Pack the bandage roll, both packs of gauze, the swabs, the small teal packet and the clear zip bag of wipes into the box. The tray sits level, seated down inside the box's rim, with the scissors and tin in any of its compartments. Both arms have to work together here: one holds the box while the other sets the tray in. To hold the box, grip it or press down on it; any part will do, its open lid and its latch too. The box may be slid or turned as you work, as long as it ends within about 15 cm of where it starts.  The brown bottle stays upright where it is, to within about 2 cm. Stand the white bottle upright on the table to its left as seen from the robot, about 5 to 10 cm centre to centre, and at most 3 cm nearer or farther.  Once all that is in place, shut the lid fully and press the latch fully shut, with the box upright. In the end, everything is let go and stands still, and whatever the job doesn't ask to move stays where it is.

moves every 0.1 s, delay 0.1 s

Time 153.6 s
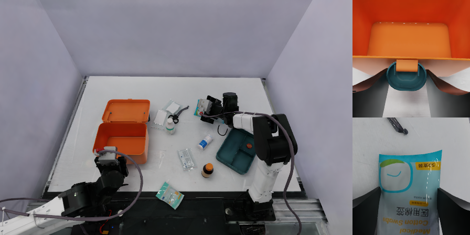C556 R539695395432550553524447581071 L447685318496534594600504503049

R498488500494500505505 L499502499499501503490
R498487500493500506500 L499502499499501503490
R498486501493499506500 L499502499499501503490
R498486501493499507505 L499502499499501503490
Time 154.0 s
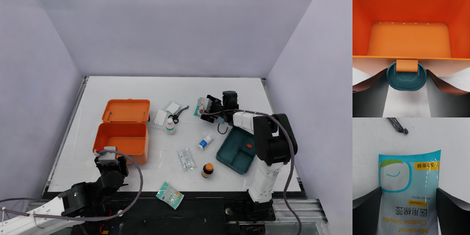C556 R539695395432552552524450583068 L447685318496534594600504503049

R498485500493499507500 L499502499499501503490
R498484501493499508505 L499502499499501503490
R497483501493499508500 L499502499499501503490
R497482502492499509505 L499502499499501503490
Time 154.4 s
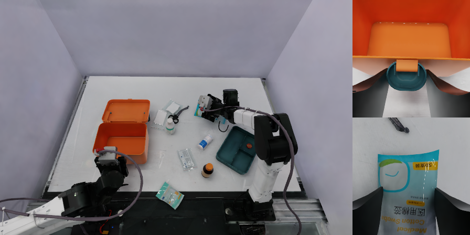C556 R539694395432555549525455585064 L447685318496534594600504503049

R496481501491499509500 L499502499499501503490
R496479501490499510505 L499502499499501503490
R495477501488499511500 L499502499499501503490
R494475500487499512505 L499502499499501503490
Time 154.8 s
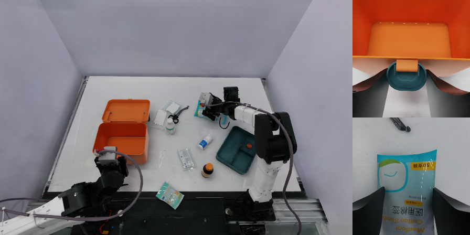C556 R540694395431557544527463589059 L447685318496534594600504503049

R494473500486499512500 L499502499499501503490
R493472497484499513505 L499502499499501503490
R492471496483499514500 L499502499499501503490
R491471495484499515505 L499502499499501503490
